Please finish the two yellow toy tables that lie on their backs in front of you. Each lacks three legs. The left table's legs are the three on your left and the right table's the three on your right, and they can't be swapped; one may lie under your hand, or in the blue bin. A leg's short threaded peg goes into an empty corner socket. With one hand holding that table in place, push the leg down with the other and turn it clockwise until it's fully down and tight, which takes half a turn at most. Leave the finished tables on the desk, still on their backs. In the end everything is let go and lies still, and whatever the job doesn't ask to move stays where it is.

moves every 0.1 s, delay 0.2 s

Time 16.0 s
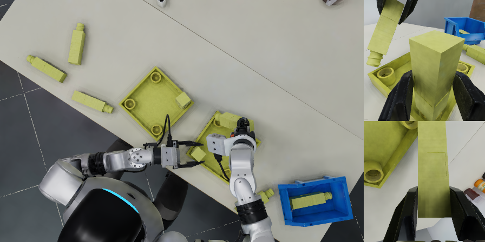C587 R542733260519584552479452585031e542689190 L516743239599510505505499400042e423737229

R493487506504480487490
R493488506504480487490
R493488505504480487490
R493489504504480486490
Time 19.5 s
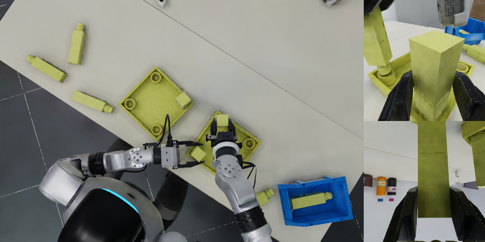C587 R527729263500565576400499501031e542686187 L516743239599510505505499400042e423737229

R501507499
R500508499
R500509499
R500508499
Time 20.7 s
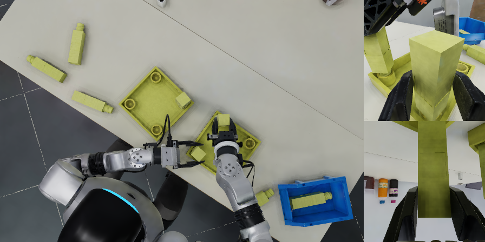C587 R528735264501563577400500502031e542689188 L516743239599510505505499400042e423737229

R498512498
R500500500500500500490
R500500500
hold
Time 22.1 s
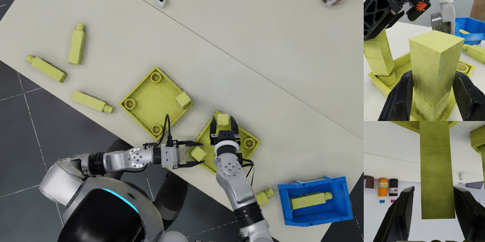C587 R529736265501562578400500502042e542690188 L516743239599510505506499400042e423737229

R499502497483499502510
R499504495478499502500
R500505494476499503500
R501506492475500503500
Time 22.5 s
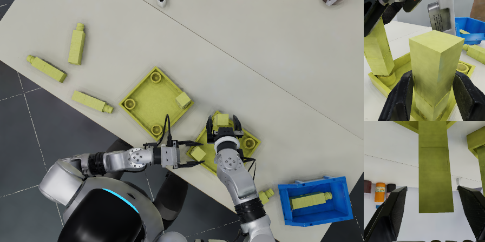C587 R528735265500571571400500499059e542688192 L516743239599510505506499400042e423737229

R501506492475501502500
R501505492475501502500
R502504492475502502500
R503503492476503501500
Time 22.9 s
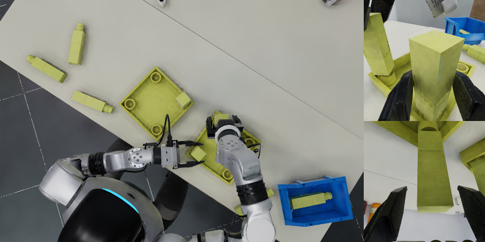C587 R527736265498587549400500497060e540683203 L516743239599510505506499400042e423737229

R503502492476504500500
R503501493477504500500
R504500494485504500500
R509499494493504498500
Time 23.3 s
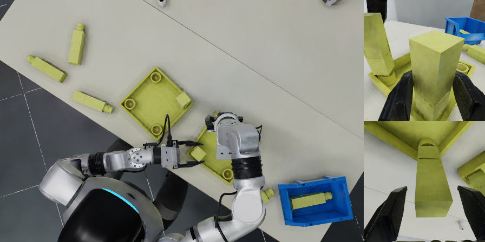C587 R526737264498597522400499498060e534680216 L516743239599510505506499400042e423737229

R507498495497502499500
R503498498
R504497499
R502497500
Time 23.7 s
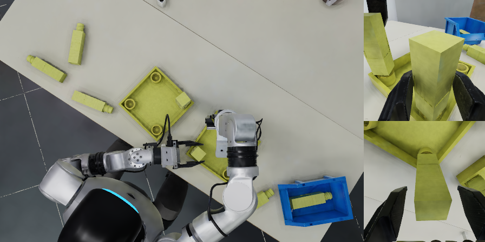C587 R527737263499599513400499500060e529679221 L516743239599510505506499400042e423737229

R501498500
hold
hold
hold
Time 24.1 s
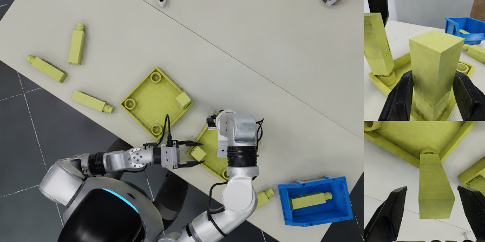C587 R528737263499599513400499501060e529679221 L516743239599510505506499400042e423737229

R500501500500501500480
R499504501500501500480
R499506501501501500460
R499505500500501501460
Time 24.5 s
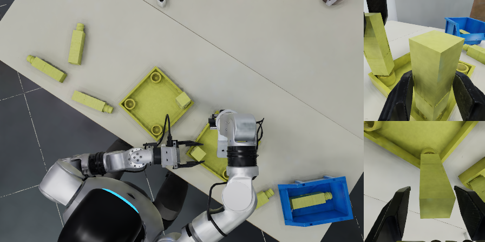C587 R528737263500599512400500501047e529678221 L516743239599510505506499400042e423737229

R499503500500500501470
R500503500500500500470
R500502500500500500470
R499508500
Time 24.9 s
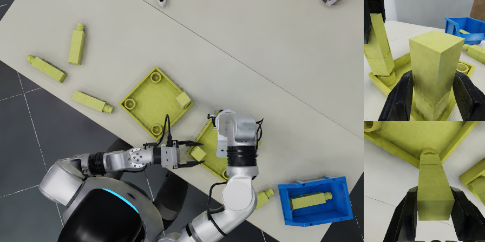C587 R528737263500599512400500502031e529679221 L516743239599510505506499400042e423737229

R499513500
R499514501
R499511500500505501490
R500508500500509501490e500500499
R500507500500514501490e501500499
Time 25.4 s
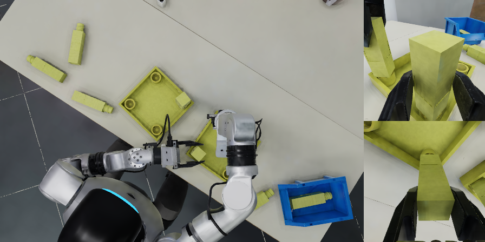C587 R528739263501599512400501501031e529680221 L516743239599510505506499400042e423737229

R500507499500516501490
R499506499500518501490
R499505499500519502490
R499505499500523502490
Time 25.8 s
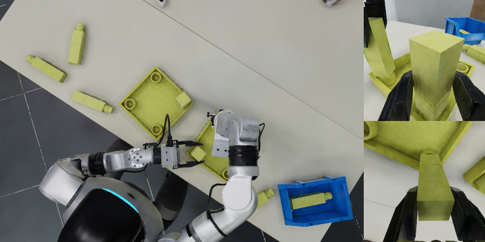C587 R528739263503599512401501515031e530679221 L516743239599510505506499400042e423737229

R499506499500526502490
R499506499500529502490
R500507499499531501490
R500507499499532501490
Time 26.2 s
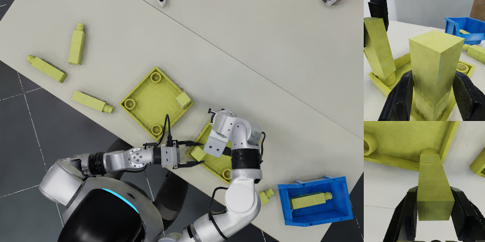C587 R528739263506599512408501539031e531679219 L516743239599510505506499400042e423737229

R500509499499531501490
R500508499500531502490
R500508499500531502490
R499508498500531502490
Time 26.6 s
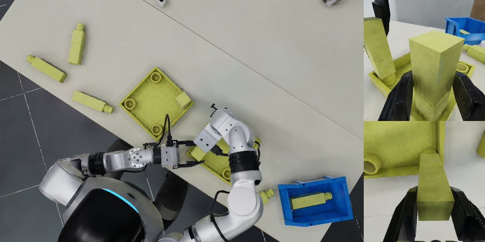C587 R528739263511599509427502568031e533679217 L516743240599510506506499400042e423737229

R499507498500532502490
R500500500500500500490
R500500500500500500468
R500501500500498500468 L501500498
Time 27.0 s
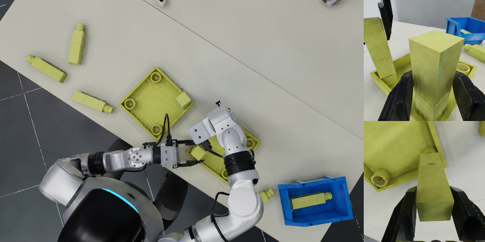C587 R528739263514599506451502587033e533679217 L516743240599510506506500400042e423737229

R499501500500503500469 L501500498
R500501500500502500469
R500501501500502500469
R499500500
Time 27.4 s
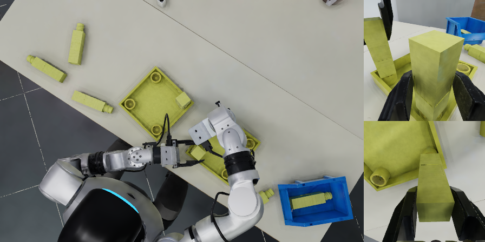C587 R528739263514599506448502586032e533679217 L516743240599510506506500400042e423737229

R499500500501501501490
R498500500501500501490
R498500500
R498500500500499501514
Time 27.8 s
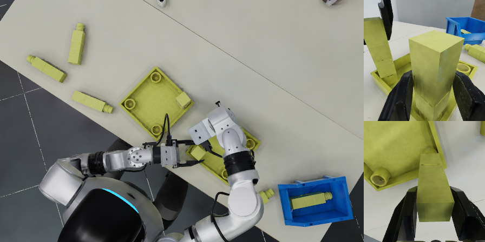C587 R529739263515599506449502586032e533679217 L516743240599510506506500400042e423737229

R498500500500499501512
R498500501500499501510
hold
hold
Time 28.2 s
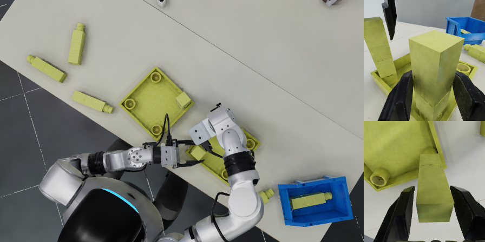C587 R528739263514599506449502586042e533679217 L516743240599510506506500400042e423737229

hold
R496475498500500500508
R493451496500500500508
R492459496503519502500
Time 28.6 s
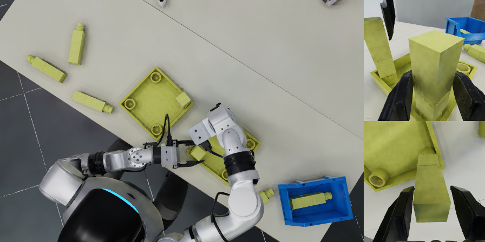C587 R528738263514599507448501586044e533679216 L516743240599510506506500400042e423737229

R494483497505538505500
R497499497506553506500
R500499498507557505500
R500499499508559504500
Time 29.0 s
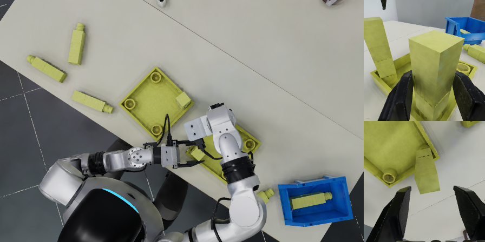C587 R526727262514599507473497596050e532673215 L516743240599510506506500400042e423737229

R501499499509561504500
R502498499509562504500
R503498497508562505500
R515499487505547506500
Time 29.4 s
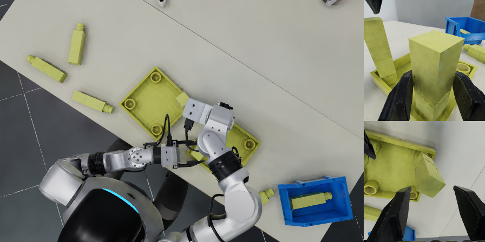C587 R526727263514599507542488590050e530674218 L516743240599510506506500400042e423737229

R526500477503533507500
R523499481502517505500
R520501482503512505500
R524503481504513505500
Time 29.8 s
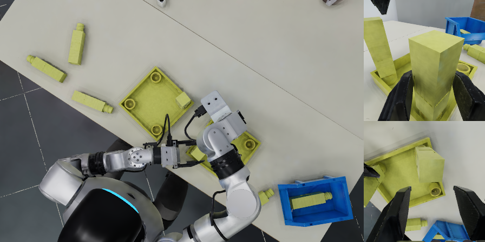C587 R532727258510599506584489554050e532677218 L516743240599510506506500400042e423737229

R524503481503512504500e513499477
R522503483504512503500e511499477
R523506480505513504500
R522506482504512503500
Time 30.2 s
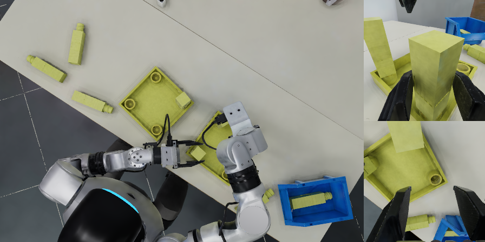C587 R540728251506599509592491539050e537679209 L516743240599510506506500400042e423737229

R521504484506512503500
R525505482507514502500
R521504485506512502500
R520503487507512501500
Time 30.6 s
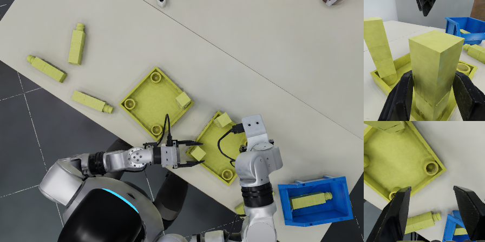C587 R549731244503599513597494521050e540680201 L516743240599510506506500400042e423737229

R524505483508515501500e502501476
R520503485506512500500e501498480
R517503488507512501500
R519508482506515501500
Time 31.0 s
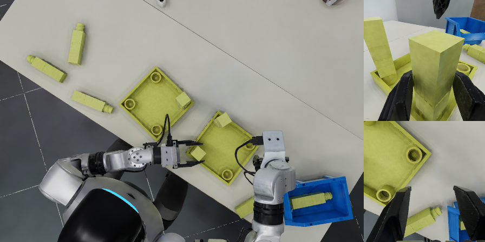C587 R558733237506598519600493503050e542683192 L516743240599510506506500400042e423737229

R525507478507520500500
R524504481508521499500
R522503482509521499500
R521502482508521498500
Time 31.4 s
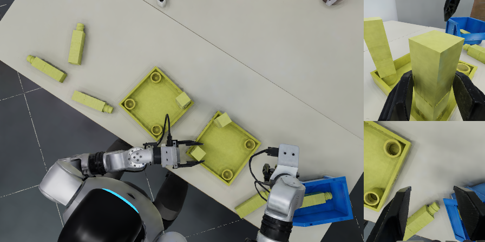C587 R566736230510597524598494482050e542683185 L516743240599510506506500400042e423737229

R520501483508521498500
R518501484508521498500
R517501483507522498500
R516500484506522498500
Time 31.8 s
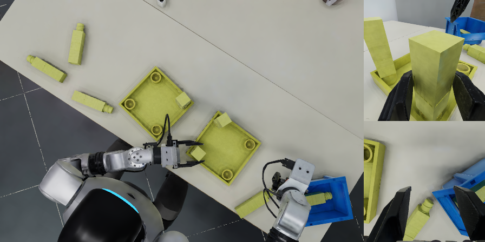C587 R573739222519594527590495457050e541684178 L516743240599510506506500400042e423737229

R514499485506522498500
R514499483506522498500
R512499484505522498500
R512498485505523498500
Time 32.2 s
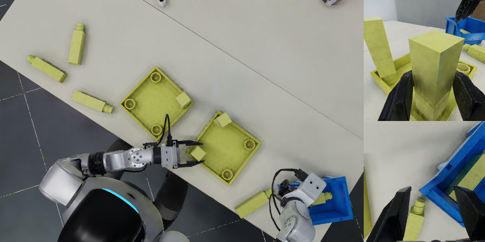C587 R578740215528592526575496434050e540685173 L516743240599510506506500400042e423737229

R510497486505523498500
R511489490506522497500
R512481498506514495500
R511484493503513496500
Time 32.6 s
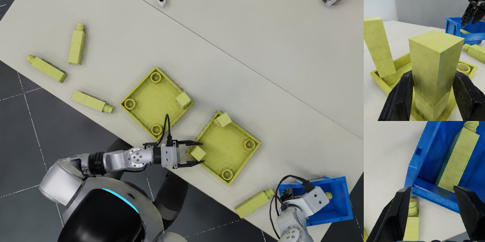C587 R581744208534592519554497416050e539691170 L516743240599510506506500400042e423737229

R507492488501513497500
R504497489501513499500
R505493490500509498500
R504494491500509498500
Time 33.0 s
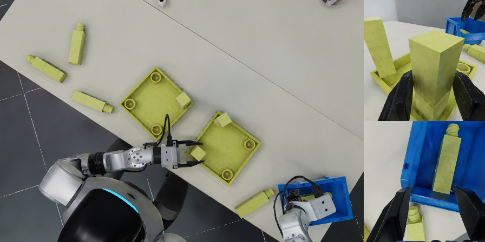C587 R584741207540590517538500407050e538701170 L516743240599510506506500400042e423737229

R503496490500510498500
R503496490500512498500
R504494491499509498500
R503495494499504498500
